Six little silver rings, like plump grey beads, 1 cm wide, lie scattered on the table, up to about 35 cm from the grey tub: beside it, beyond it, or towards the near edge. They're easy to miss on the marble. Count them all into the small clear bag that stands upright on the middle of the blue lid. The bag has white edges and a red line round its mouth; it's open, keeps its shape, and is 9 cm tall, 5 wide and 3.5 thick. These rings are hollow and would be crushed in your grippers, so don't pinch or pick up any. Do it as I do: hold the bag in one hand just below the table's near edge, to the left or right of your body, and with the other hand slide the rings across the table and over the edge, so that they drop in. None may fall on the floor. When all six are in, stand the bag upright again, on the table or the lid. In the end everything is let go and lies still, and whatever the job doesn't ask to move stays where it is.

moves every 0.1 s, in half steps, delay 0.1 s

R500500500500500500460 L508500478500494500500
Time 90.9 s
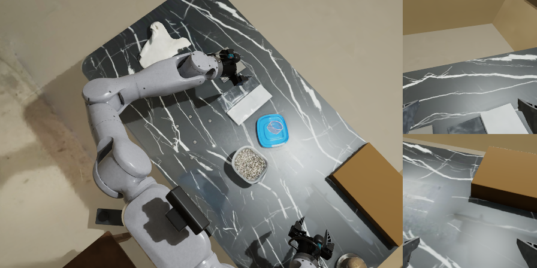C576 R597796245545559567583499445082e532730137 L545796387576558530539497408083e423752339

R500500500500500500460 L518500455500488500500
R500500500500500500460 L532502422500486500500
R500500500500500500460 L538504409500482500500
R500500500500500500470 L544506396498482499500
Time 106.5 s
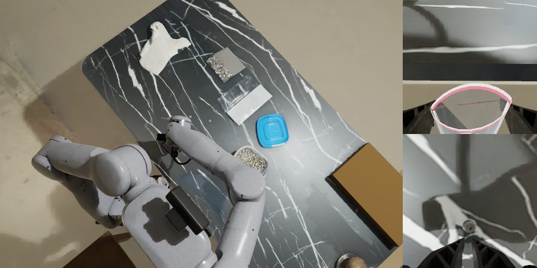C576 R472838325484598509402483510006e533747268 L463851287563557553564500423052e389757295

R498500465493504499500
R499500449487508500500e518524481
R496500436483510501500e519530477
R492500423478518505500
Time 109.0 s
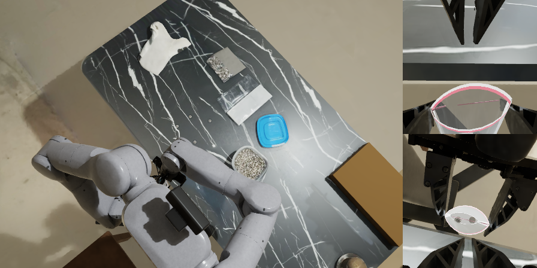C576 R465834289473595482421489561006e544756258 L463851287563557553564500423052e389757295

R559486576510500495500
R574488592512502492500e513452519
R578492597514502493500e509452521
R584496602515500492500
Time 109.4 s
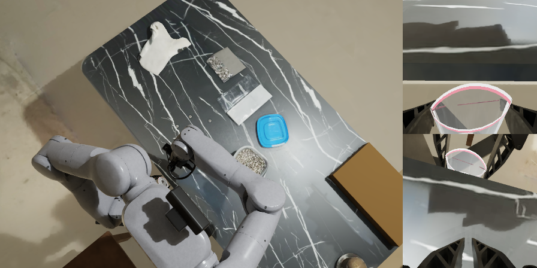C576 R476832303476596488421487560006e546750260 L463851287563557553564500423052e389757295

R582500601512500492500
R572502592512500495500
R561506583512500495500
R546506560508500496500
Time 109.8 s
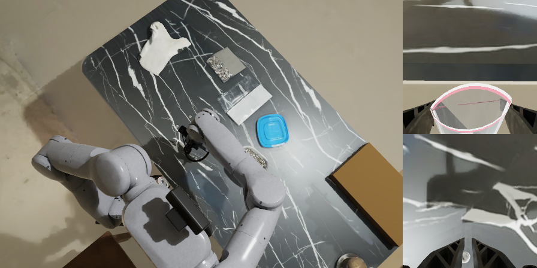C576 R491832322480598497420486558006e545745263 L463851287563557553564500423052e389757295

R532506543505500497500
R516504521
R505502507
hold
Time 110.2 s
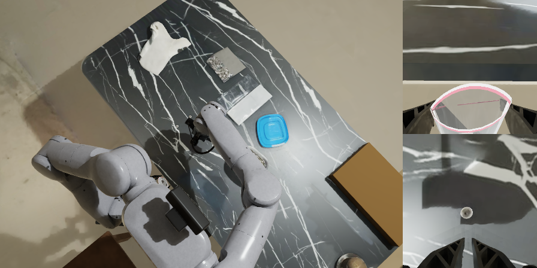C576 R497833329482598500420485558006e543745265 L463851287563557553564500423052e389757295

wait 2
R500512500
R498524499
R494528495
R491522492
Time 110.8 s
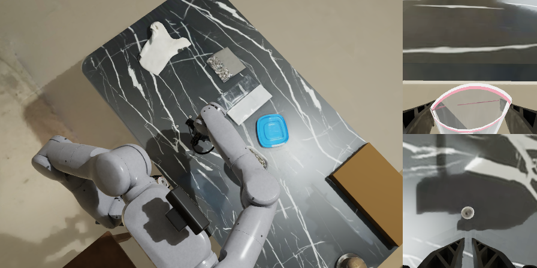C576 R497836329482598500419485557006e542746265 L463851287563557553564500423052e389757295

R489512488
R489506485
R487502478497502500500
R487502476497504500500
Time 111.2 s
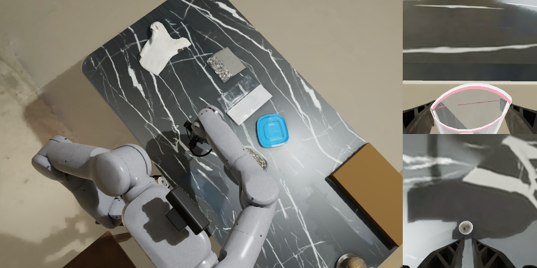C576 R495838327482598500419486557006e542747264 L463851287563557553564500423052e389757295

R477502462494506500500e510520485
R470502451490508502500e511522483
R457500440488510505500
R456498434489510504500
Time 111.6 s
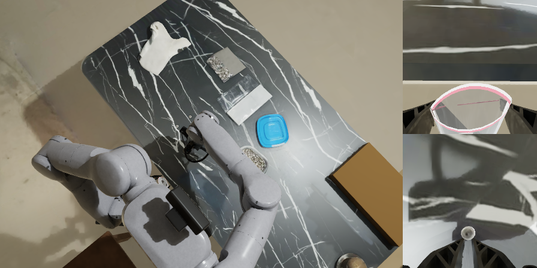C576 R491838321483598497422488561006e543750262 L463851287563557553564500423052e389757295

R453498429488508505500
R453500426485508506500
R451502427485510506500
R447502429486512507500
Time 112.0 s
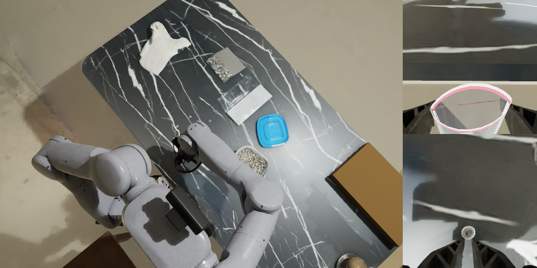C576 R481838306479597489427492568006e545753260 L463851287563557553564500423052e389757295

R449502436488512508500e504508493
R453500444489510507500e503504497
R464500456493506505500
R461498462495506506500
